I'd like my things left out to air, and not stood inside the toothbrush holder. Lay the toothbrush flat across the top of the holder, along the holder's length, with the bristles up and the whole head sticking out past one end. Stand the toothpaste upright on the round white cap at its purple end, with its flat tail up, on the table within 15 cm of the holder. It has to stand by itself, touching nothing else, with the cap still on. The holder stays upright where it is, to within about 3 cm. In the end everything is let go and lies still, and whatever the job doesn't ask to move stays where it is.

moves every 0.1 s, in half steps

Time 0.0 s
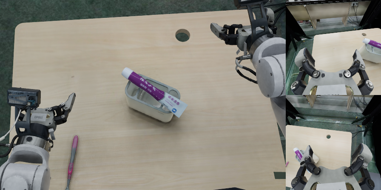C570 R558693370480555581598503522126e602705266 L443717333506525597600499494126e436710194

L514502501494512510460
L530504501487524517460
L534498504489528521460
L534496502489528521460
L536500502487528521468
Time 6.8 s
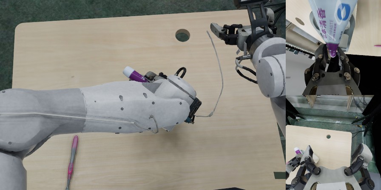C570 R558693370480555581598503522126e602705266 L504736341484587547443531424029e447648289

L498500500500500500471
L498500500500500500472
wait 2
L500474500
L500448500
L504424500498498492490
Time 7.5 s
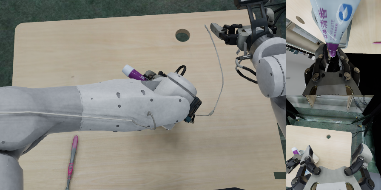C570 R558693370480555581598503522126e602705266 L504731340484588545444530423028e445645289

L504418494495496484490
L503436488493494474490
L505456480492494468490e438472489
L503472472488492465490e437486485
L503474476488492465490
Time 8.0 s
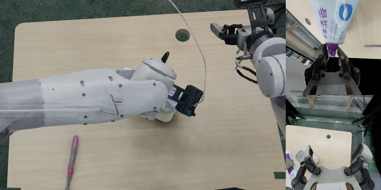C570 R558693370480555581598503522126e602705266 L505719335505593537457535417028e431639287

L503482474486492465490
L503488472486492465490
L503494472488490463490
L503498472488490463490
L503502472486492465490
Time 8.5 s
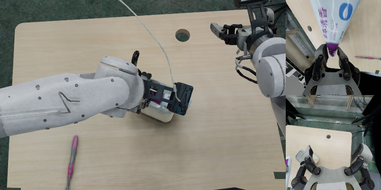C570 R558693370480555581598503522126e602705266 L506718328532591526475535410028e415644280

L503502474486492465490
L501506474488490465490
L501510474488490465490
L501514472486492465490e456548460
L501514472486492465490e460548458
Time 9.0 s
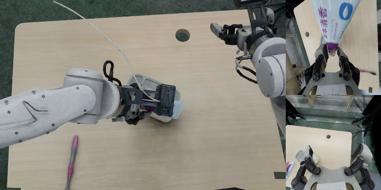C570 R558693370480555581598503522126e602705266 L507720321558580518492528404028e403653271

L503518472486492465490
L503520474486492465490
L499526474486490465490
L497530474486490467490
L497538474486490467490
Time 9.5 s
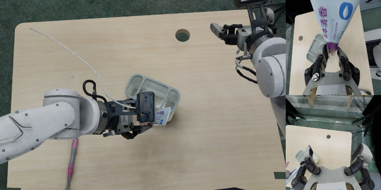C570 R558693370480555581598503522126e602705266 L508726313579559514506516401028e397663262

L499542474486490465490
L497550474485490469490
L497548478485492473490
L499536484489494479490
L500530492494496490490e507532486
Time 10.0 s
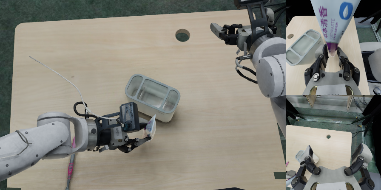C570 R558693370480555581598503522126e602705266 L507736308590541515515503401028e396672256

L502526496498498494490e508526490
L504518500
L502514502
L502512500500500496490
L502512500
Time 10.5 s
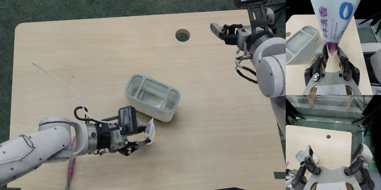C570 R558693370480555581598503522126e602705266 L507741307591538515516502401028e397675255

L502514498
L504512498498500498490
L504508500
L504502502
L504496502
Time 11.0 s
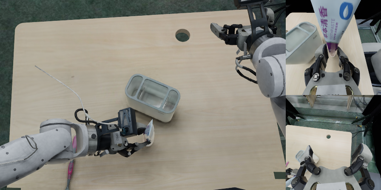C570 R558693370480555581598503522126e602705266 L507744307591538515516500401028e398677255

L504496500
L504496500
L504496500
L502496502
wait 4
L500506500498500498490
L500512498494500498490
L498516498492500500490
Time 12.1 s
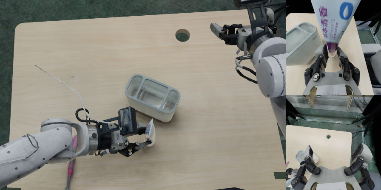C570 R558693370480555581598503522126e602705266 L508744307592537514515498401028e399678256

L498514498
L498514498
L498514496
L498512496
L498512498
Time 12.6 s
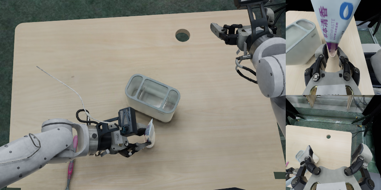C570 R558693370480555581598503522126e602705266 L508746307592537513516497401028e400679256

L498512498
L498514498
L498514498
L500500500500500500490
L500500500
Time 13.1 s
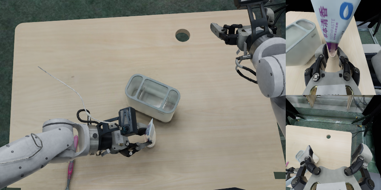C570 R558693370480555581598503522126e602705266 L508747307592536513515497401028e401679256

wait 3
L498502500500500500526
L498502500500500500526
L498502500500500500522
L498502500500500500505
hold
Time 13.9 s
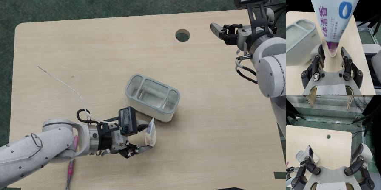C570 R558693370480555581598503522126e602705266 L508747307592536513515497401053e400679256

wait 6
L472490495
L444480491
L446482495
L448482495498496504500
L440478491496494506500
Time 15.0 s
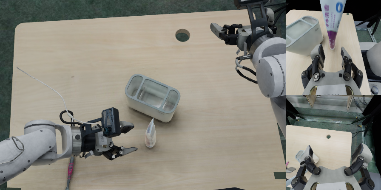C570 R558693370480555581598503522126e602705266 L496743305592537514517496402053e394673251

L438482493496492508500
L454492494489484513500
L462502492483478519500
L468504490481478521500
L472506493481476521500
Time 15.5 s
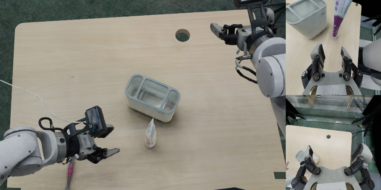C570 R558693370480555581598503522126e602705266 L484744304581554523535487407053e386666243

L474508491481476521500e487488475
L474508491481476521500e489492477
L474508491481476519500
L474508491481476519500
L472508491481476521500
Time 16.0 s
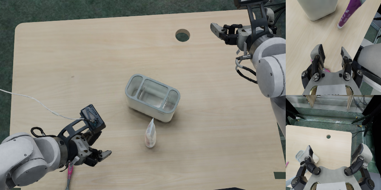C570 R558693370480555581598503522126e602705266 L476748302562573528559480422053e384663240

L474506493483476521500
L474506493481476521500
L474508493481476521500
L476506495483476521500
L476508493481476521500
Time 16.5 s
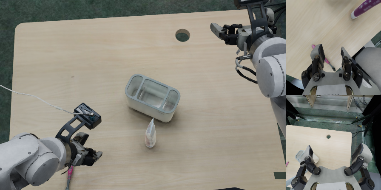C570 R558693370480555581598503522126e602705266 L468751300539589526579482442053e385663242

L476508493481478519500
L476506495481478519500
L474508495481476521500
L476508497481476521500
L476510493481476521500
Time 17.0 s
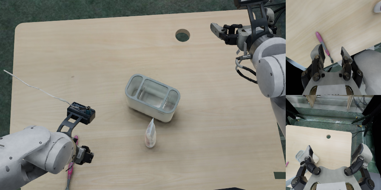C570 R558693370480555581598503522126e602705266 L460754298515598515593491464053e388665248

L474510493481476521500
L486506495489486512500
L488504499491488512500
L482506495487484513500
L486506497487486513500e515514517
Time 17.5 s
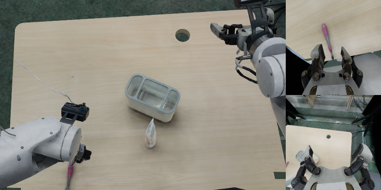C570 R558693370480555581598503522126e602705266 L455756296500600504598501479053e392666254

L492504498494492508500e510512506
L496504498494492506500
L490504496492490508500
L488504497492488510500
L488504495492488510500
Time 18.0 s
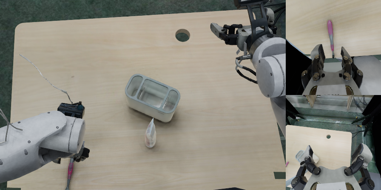C570 R558693370480555581598503522126e602705266 L452757295493600497599507488053e394668257

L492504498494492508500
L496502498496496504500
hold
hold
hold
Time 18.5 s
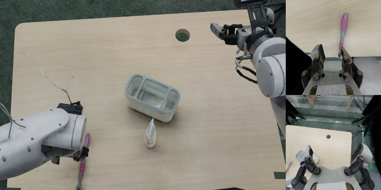C570 R558693370480555581598503522126e602705266 L452757295490599495599509490053e396668258

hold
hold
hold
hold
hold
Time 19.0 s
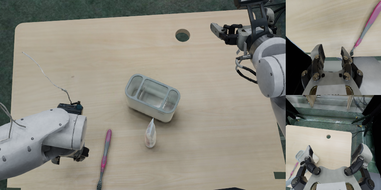C570 R558693370480555581598503522126e602705266 L452757295490599494599509490053e396668258

hold
hold
L530500505498502496480
L559502513498504492480
L557502513500504494488
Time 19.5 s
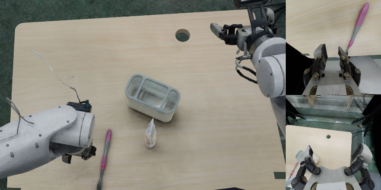C570 R558693370480555581598503522126e602705266 L459757296493600494599506488035e399669261

L550502510498502494500
L548504510498502494500
L546502510
L538502508498502496500
L522502505
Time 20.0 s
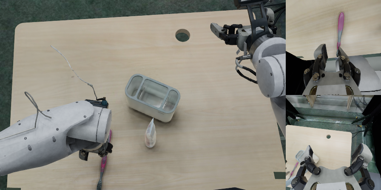C570 R558693370480555581598503522126e602705266 L469758298497600492599502487034e405672266

L512506505e507492512
L514512503e509494512
L512512507
L510510504500500498500
L510510502
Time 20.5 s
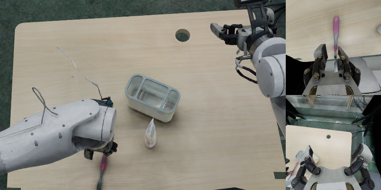C570 R558693370480555581598503522126e602705266 L472760299498600492599501487034e408673268

L512510503
L514510503
L508506502
L502504502
hold
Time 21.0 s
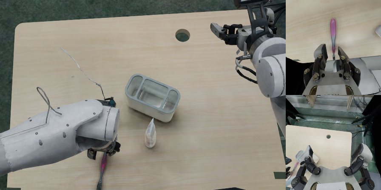C570 R558693370480555581598503522126e602705266 L474762299498600492599501487034e410674269

hold
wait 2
L502506500
L502512500
L502510498
L502510498
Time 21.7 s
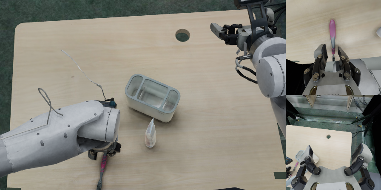C570 R558693370480555581598503522126e602705266 L475764299499600492599500487034e410675269

L502512498
L500510498
L500508498
L500508500
L498510500
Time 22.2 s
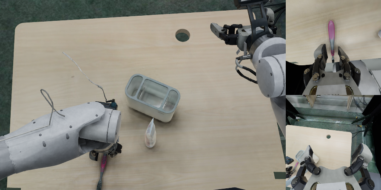C570 R558693370480555581598503522126e602705266 L475766299499600492599500487034e411676268

L498510500
L498506498
hold
hold
hold
L500500500500500500466
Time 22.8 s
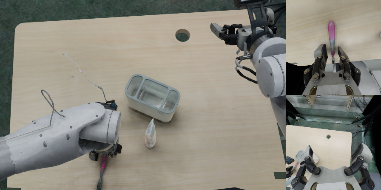C570 R558693370480555581598503522126e602705266 L475767299499600492599500487027e411677268

L500500500500500500466
L500500500500500500480
L500500500500500500489
L500500500500500500489
L500500500500500500489
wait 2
L500472500
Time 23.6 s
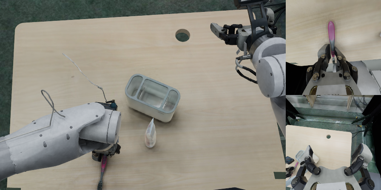C570 R558693370480555581598503522126e602705266 L475766299498600492599500487011e411675269

L500444500
L506412510502510500490
L511394519502518500490
L519398531504530500490
L520410535504538500490
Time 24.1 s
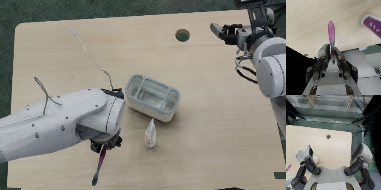C570 R558693370480555581598503522126e602705266 L477745302497600492596501471011e410663274

L522420535504538500490e524422539
L524422537504538502490e528418535
L518428541504538504490
L522436535502538502490
L522446535502538502490
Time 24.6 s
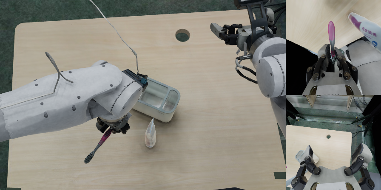C570 R558693370480555581598503522126e602705266 L483727310494600495579502439011e417648281

L524452535504538502490e535440520
L524460535504536500490e535438516
L518464537504538502490
L520470535502538502490
L522474533502538502490
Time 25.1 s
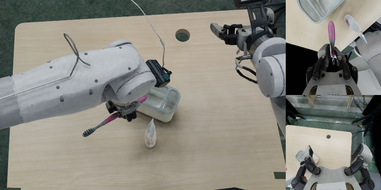C570 R558693370480555581598503522126e602705266 L489719318492600499552503415011e425638285

L524478535504536502490e540458510
L524482533504536502490e542454508
L518486537504538504490
L518490535502538502490
L522498533502536502490
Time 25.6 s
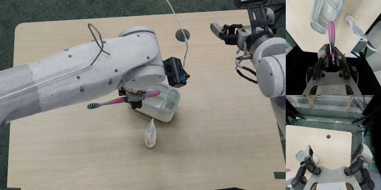C570 R558693370480555581598503522126e602705266 L495716326491600504519505402011e434633287

L522502533502536502490e542474504
L525514531502538502490e544476504
L516518537504538504490
L518530533502536502490
L521536529502536502490
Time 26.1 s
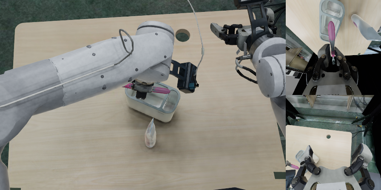C570 R558693370480555581598503522126e602705266 L500721334492599509483507402011e443633288

L521542525500534502490
L519540523500530500490
L513532519500522500490
L508528508500512500490
L506526504
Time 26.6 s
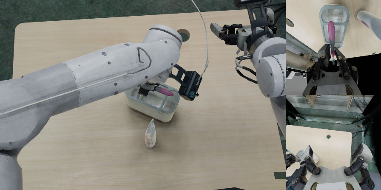C570 R558693370480555581598503522126e602705266 L504729339494599511463508407011e448639289

L502524502500504500490e514504501
L502518502e514498501
L498514504
L500512506500502502490
L502514502
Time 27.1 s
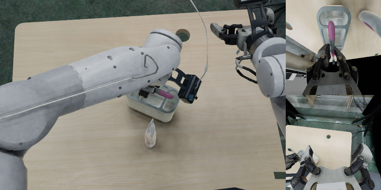C570 R558693370480555581598503522126e602705266 L504734339493599511461507408011e450640289

L502514502500502500490
L502510502
L502504500
L502500500e508490500
Le506490500
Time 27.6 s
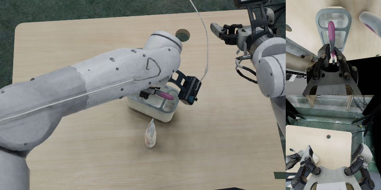C570 R558693370480555581598503522126e602705266 L505736339494599510460507408011e451641289

L498498504
hold
hold
hold
L498504500
L498510498
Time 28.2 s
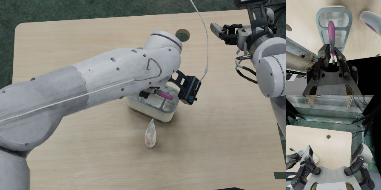C570 R558693370480555581598503522126e602705266 L504736339494599511460508409011e452641289

L498512496
L500512496
L500510498
L500510500e510492498
L500510498e512490499
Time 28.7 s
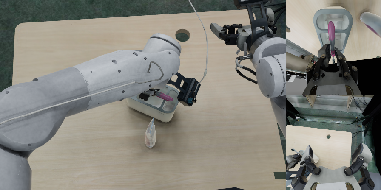C570 R558693370480555581598503522126e602705266 L505738339494599511461508408011e452641289

L498508500
L500500500
hold
hold
hold
L500502500500500500522
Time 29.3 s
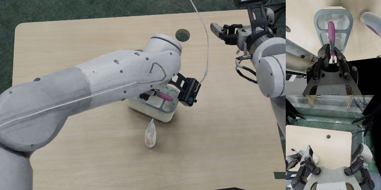C570 R558693370480555581598503522126e602705266 L505738339494599511460508408013e453640289

L500502500500500500522
L500500500500500500517
hold
hold
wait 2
L502484498
